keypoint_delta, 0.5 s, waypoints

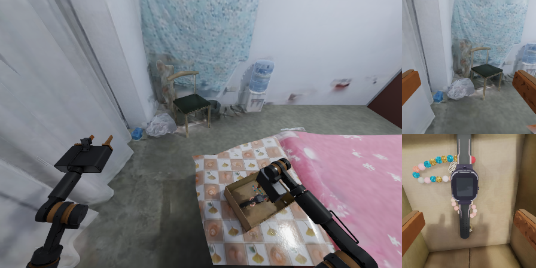R 348 762 317, 1 100 -1, 33 -2 -94, 72. L -421 412 402, 1 -1 100, 100 0 -1, 72. Base. Camera 875, 0 69 72, 100 0 0

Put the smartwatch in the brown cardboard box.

R501411476499499502499500502 L500500500500500500500500500 B500500500
